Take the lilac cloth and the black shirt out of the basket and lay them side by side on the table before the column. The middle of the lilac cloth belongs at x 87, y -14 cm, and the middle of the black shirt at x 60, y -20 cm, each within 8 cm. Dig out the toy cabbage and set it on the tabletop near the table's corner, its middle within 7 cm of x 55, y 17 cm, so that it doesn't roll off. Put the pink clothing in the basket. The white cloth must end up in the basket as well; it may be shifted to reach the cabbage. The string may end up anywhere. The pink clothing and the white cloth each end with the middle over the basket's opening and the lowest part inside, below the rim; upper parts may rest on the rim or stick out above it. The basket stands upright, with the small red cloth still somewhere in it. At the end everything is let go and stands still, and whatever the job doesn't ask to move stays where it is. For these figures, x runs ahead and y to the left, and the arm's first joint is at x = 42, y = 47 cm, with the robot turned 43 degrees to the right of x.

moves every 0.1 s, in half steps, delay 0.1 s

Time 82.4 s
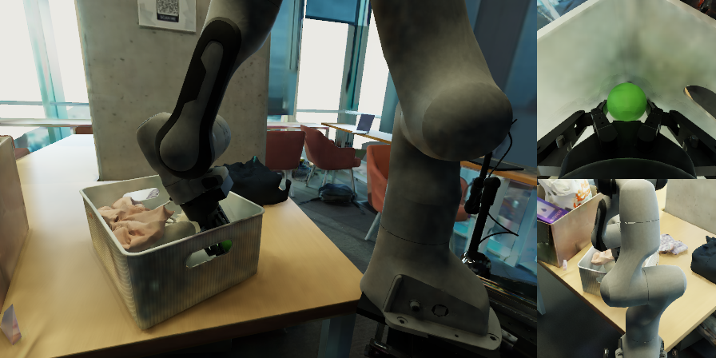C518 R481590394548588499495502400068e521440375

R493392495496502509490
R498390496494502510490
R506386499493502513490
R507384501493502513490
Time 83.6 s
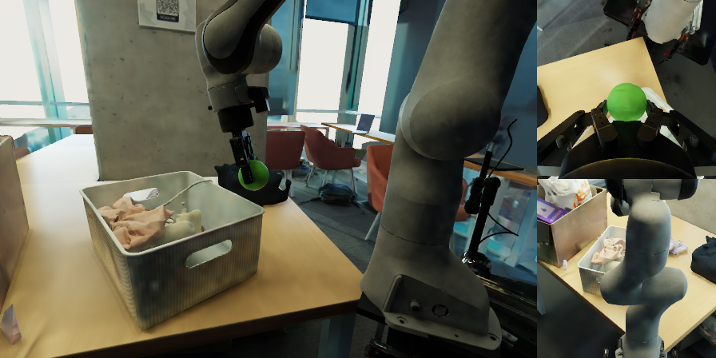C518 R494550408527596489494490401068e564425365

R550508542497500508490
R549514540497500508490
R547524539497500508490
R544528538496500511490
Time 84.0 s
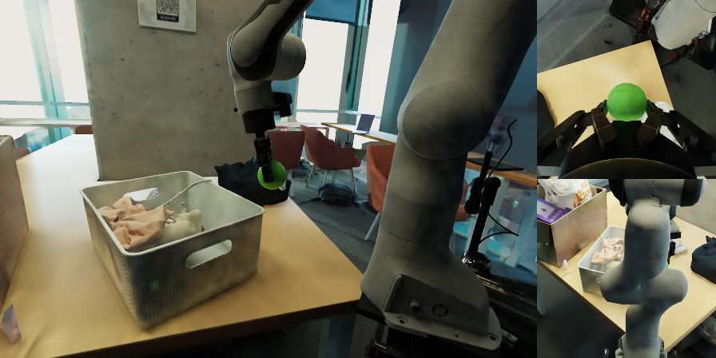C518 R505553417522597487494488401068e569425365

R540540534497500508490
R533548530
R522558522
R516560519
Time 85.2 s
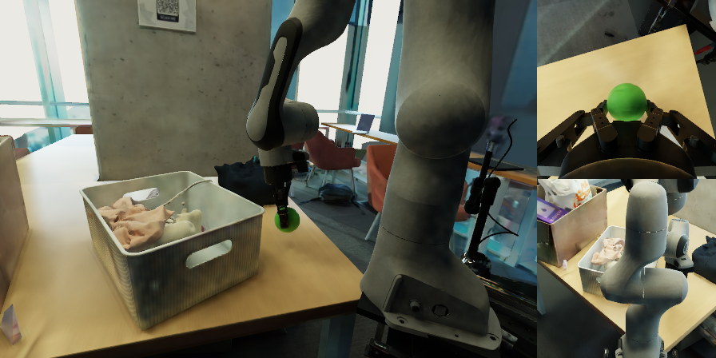C518 R516588426518597486494486401068e543431383

R497514499
R497516499
R497522499
R496518500
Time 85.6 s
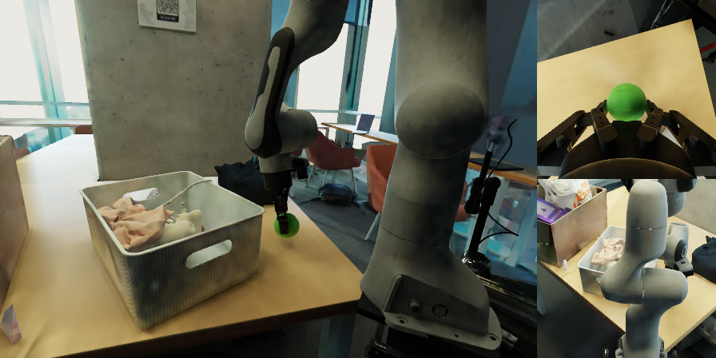C518 R516593426518597486494486401068e539433385

R496510500
R497510499
R498514501
R496512500
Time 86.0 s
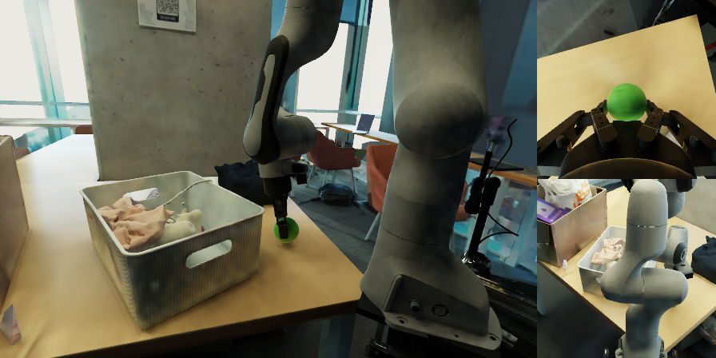C518 R516595426518597486494486401068e536435387

R496504500
R497498499
R497498499499500503518
R497500499499500503518
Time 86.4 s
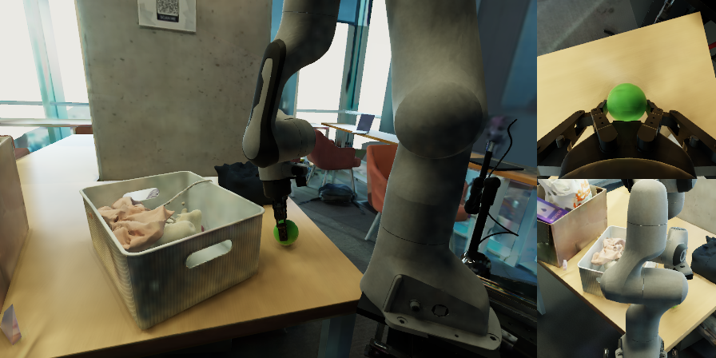C518 R515597427518597486494486401068e535436388

R497500499498500501518
R499500498500500500511
hold
hold
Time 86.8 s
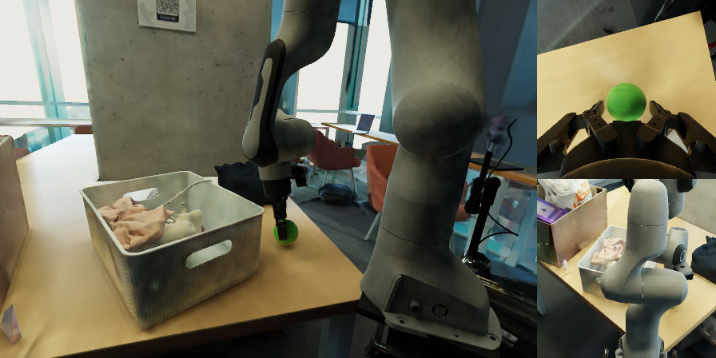C518 R515597427517597485494486401085e535436389

hold
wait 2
R494460505
R486422512
R482394513
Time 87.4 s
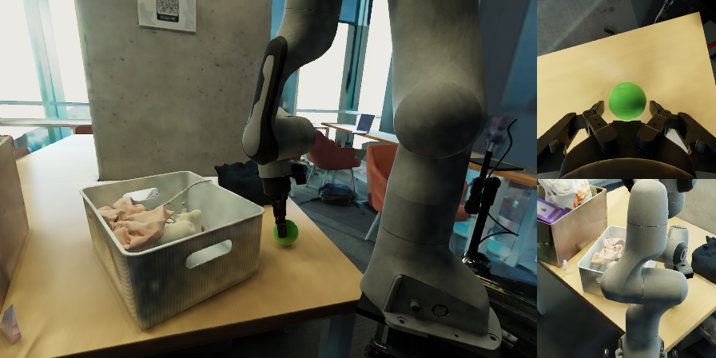C518 R514593427517598486494486401085e538434387

R487402513
R489414514
R486412512
R492444506
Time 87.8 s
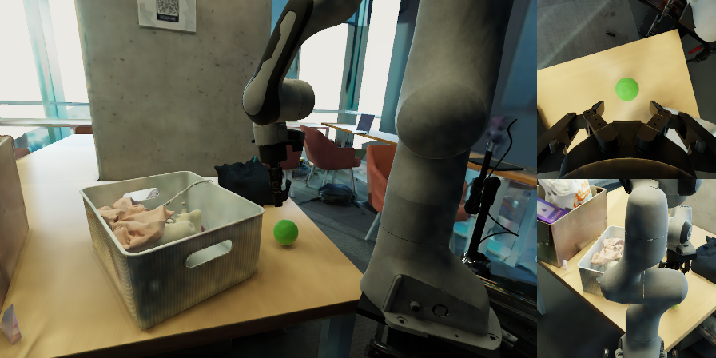C518 R510572431516598486494486401085e553427377

R501484502
R504514500
R501506502
R498496501
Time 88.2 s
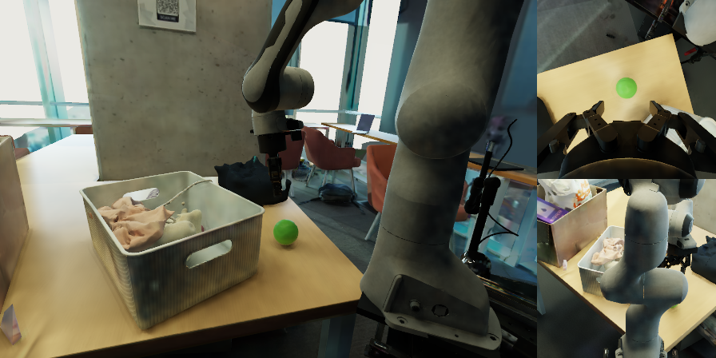C518 R510568431517597485494486401085e557426375

hold
hold
hold
hold
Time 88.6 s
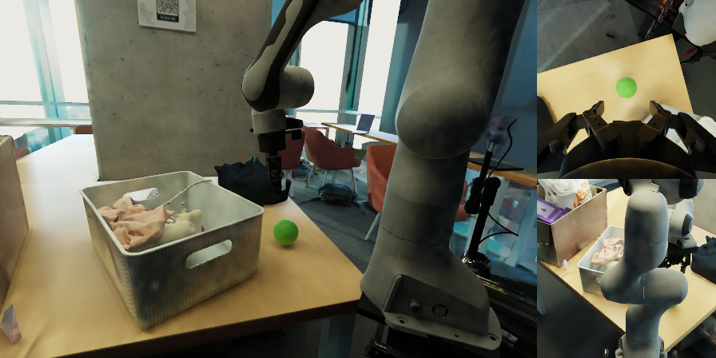C518 R510568431517597485494486401085e557426375

hold
hold
hold
hold
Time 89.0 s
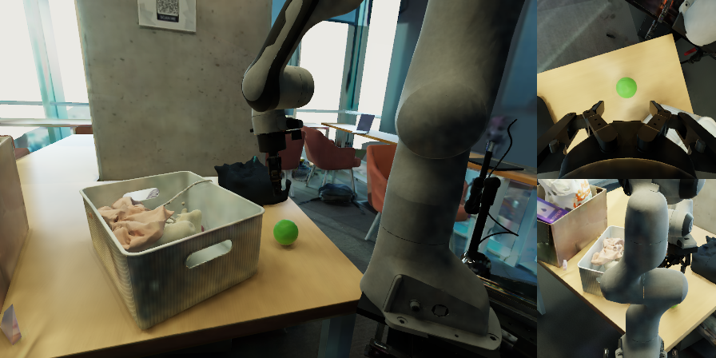C518 R510568431517597485494486401085e557426375

hold
hold
hold
hold
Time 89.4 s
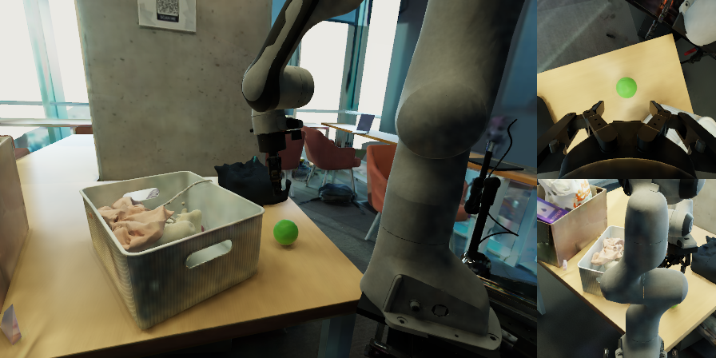C518 R510568431517597485494486401085e557426375

hold
hold
hold
hold
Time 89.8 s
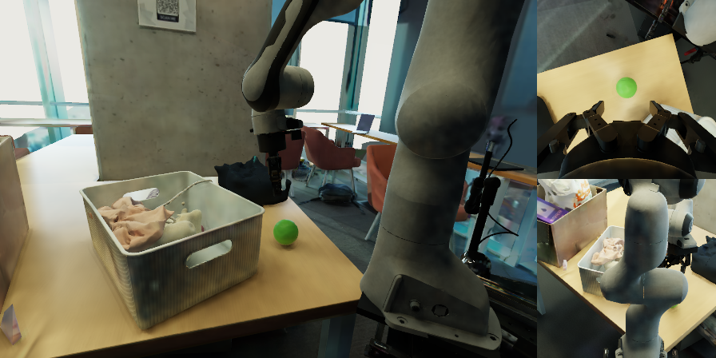C518 R510568431517597485494486401085e557426375

done
